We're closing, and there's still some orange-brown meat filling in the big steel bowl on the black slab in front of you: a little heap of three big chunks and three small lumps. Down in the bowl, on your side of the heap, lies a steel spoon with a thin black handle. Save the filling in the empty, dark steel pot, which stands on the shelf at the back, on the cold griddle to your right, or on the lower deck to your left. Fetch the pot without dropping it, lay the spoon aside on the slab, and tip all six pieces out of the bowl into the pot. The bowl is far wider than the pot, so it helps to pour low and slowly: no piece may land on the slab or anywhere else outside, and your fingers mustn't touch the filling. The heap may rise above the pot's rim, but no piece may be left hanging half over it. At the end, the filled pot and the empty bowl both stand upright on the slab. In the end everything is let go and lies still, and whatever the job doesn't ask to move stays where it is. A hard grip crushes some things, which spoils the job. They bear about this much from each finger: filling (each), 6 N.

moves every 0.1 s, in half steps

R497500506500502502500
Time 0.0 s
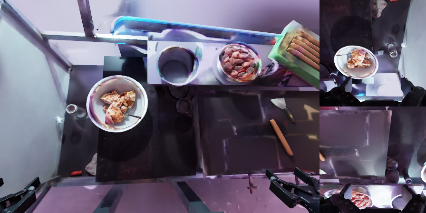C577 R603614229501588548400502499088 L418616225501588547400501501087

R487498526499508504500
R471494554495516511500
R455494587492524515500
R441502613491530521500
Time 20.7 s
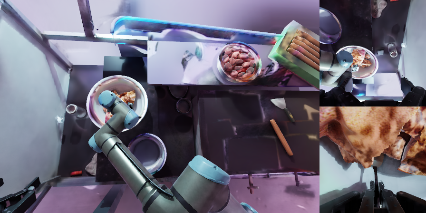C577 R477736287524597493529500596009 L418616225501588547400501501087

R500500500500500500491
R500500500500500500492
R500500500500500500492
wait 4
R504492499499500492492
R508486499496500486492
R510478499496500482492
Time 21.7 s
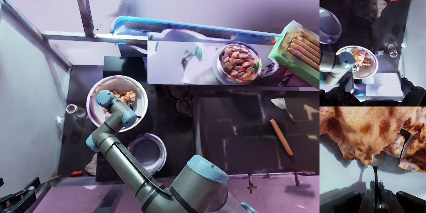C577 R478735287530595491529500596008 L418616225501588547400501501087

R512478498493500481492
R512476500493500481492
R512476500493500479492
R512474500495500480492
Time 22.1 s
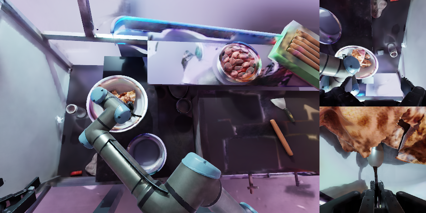C577 R481730287542590487529500596008 L418616225501588547400501501087

R512474498495500480492
R514474500499500492492
R514474500500500502492
R516474500503500510492
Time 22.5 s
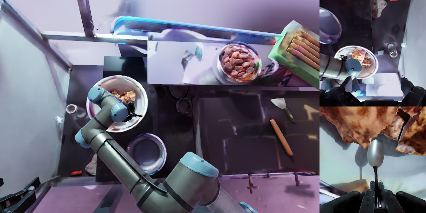C577 R484727287546588486529500596008 L418616225501588547400501501087

R516466502504500512492
R516468500504500512492
R516466502504500512492
R516468502504502514492
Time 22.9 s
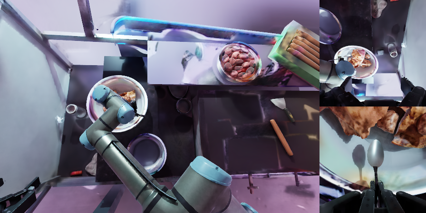C577 R487722287540591488529500596008 L418616225501588547400501501087

R516468502504500514492
R516468502507500519492
R514468502507500521492
R516468502507502525492
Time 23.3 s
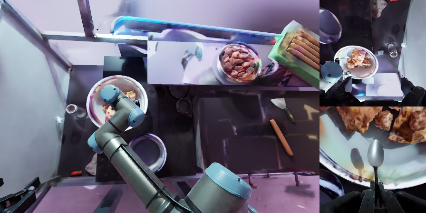C577 R489717287529595491529500596008 L418616225501588547400501501087

R514468502507500525492
R516468502507500525492
R516468502507500523492
R516470502507500521492
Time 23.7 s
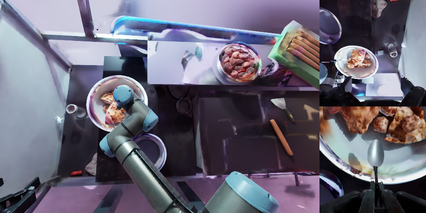C577 R492712287514599496529500596008 L418616225501588547400501501087

R514472500507500521492
R508480501504500514492
R502488502503500506492
R498494502
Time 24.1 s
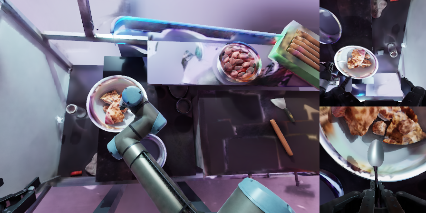C577 R494710287507600498529500596008 L418616225501588547400501501087

hold
R498496500
hold
hold
hold
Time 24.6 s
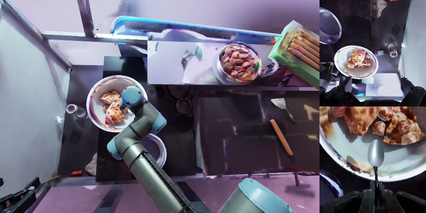C577 R494710287507600498529500596008 L418616225501588547400501501087

hold
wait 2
R506504499500500502492
R520510499501502510492
R542520496502502518492
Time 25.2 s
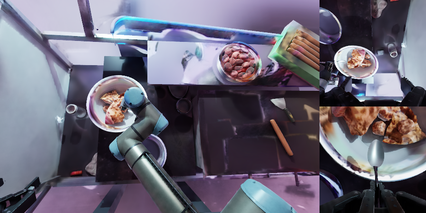C577 R495711287503600499529500596008 L418616225501588547400501501087

R561526492504502526492
R574528484506500529492
R582524477508500531492
R585518470510500531492
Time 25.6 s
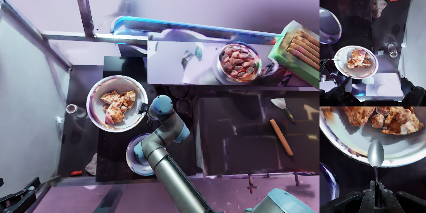C577 R509715283485599503530501595008 L418616225501588547400501501087

R576512467510500527492
R562506469509500521492
R539502478506500513492
R521500489503500506492
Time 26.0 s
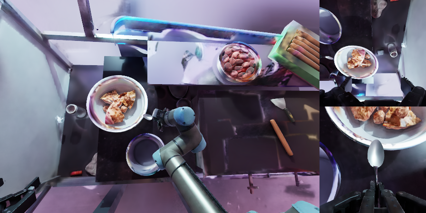C577 R518716278473596508530500596008 L418616225501588547400501501087

R506500499
hold
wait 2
R514518500
R542560498501500504492
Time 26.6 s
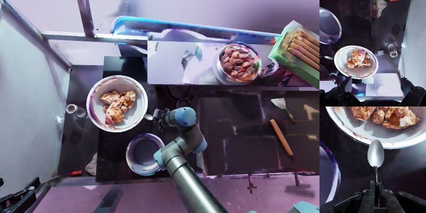C577 R520718278472596508530500596008 L418616225501588547400501501087

R579610489501500506492
R602636478501500508492
R599624468503500508492
R573586472503500506492
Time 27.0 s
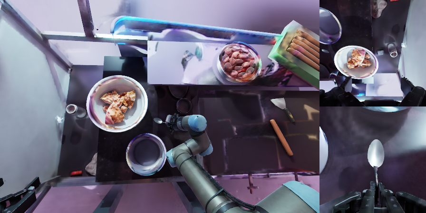C577 R536739275468594510530500596008 L418616225501588547400501501087

R534542483
R509512495
hold
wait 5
R500510500
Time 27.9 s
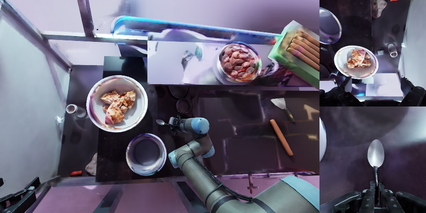C577 R539742273467594510530500596008 L418616225501588547400501501087

R502516500
R500522500
R500520502
R500518502
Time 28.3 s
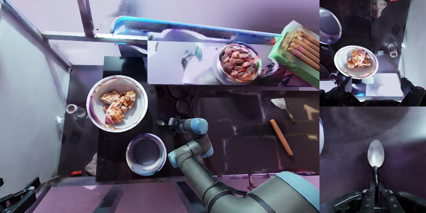C577 R539746273468594510530500596008 L418616225501588547400501501087

R500514502
R500508502
R500504502
R498500502500500500526
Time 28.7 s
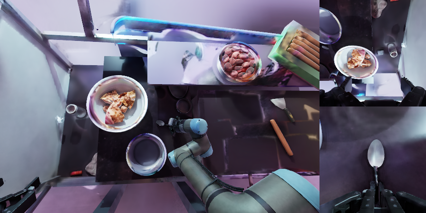C577 R539747273468594510530500596008 L418616225501588547400501501087

R498500502500500500526
R500500502500500500526
R500500500500500500514
hold
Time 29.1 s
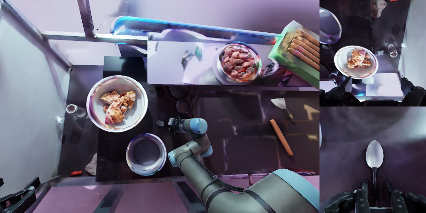C577 R539747273468594510530500596034 L418616225501588547400501501087

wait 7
R502488500
R504476499
R506472499
R506472499
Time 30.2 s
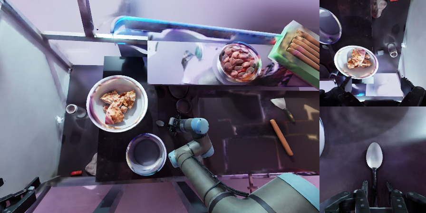C577 R540744273468594510530500596034 L418616225501588547400501501087

R506470499
R506470499
R504482499
R502494500
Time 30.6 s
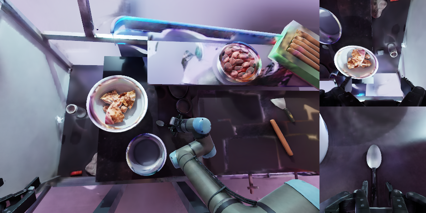C577 R540740273468594510530500596034 L418616225501588547400501501087

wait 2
R506494499
R520476497498498502500
R541450492497498505500
R565420485495498507500
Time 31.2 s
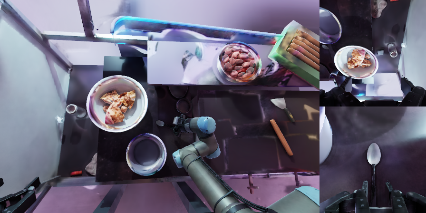C577 R545734272466594508529502596034 L418616225501588547400501501087

R583398474495498509500
R600378462496498513500
R612364446496498517500
R618352429496498519500
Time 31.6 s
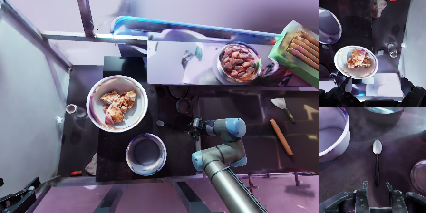C577 R563712264458591505527507596034 L418616225501588547400501501087

R617346411499498520500
R612344392501500522500
R604346377505502524500
R590352365507502525500
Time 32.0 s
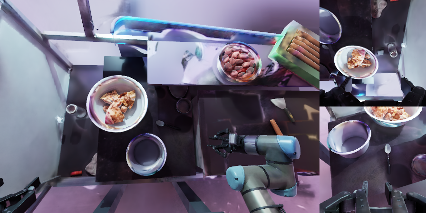C577 R583684244446584506526510596034 L418616225501588547400501501087

R574362359509504525500
R557376355511504525500
R539390359513506522500
R525404369515508520500
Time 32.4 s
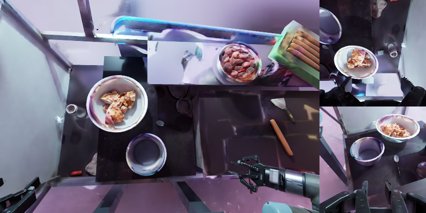C577 R593661218434574514527507596034 L418616225501588547400501501087

R512420383515508518500
R503436401514508514500
R497452420514506512500
R494466442509506509500
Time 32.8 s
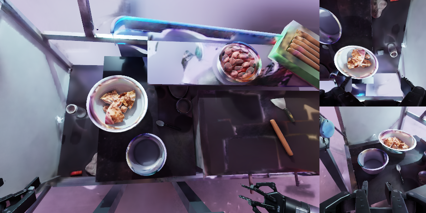C577 R594650201428566523532501595034 L418616225501588547400501501087

R497480464507504505500
R498492486
hold
hold
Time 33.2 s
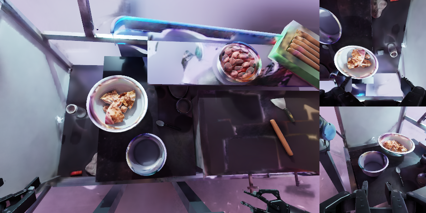C577 R594648198428564526533500594034 L418616226501588547400501501087

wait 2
L497504506
L489512522499496494500
L476530548496494488500
L468548573496490482500
L463568596493488479500
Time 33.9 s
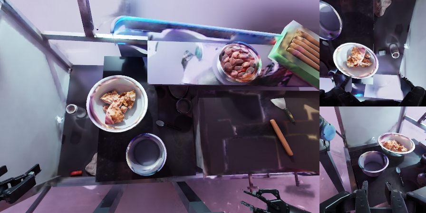C577 R594648198428564525533500594034 L414622235506589546400508496087

L463590612491484475500
L466618624488482469500
L475638631486480470500
L487658629484478468500
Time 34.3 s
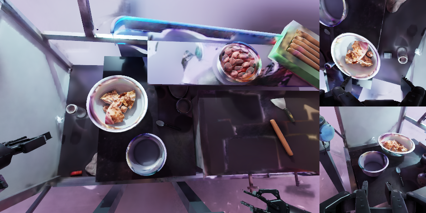C577 R594648198428564525533500594034 L408644257517590540405526483087

L505676623482478470500
L517688611482478470500
L531696597480478472500
L543696577478480475500
